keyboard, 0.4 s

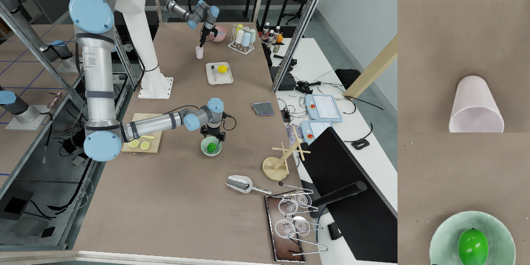R 61 890 548, 0 100 0, 91 0 -40, 88. L -5 875 1604, -40 92 4, -4 2 -100, 88. Camera 1009, -2 83 56, 100 3 0

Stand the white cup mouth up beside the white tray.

L> d1 r2 l1 x1
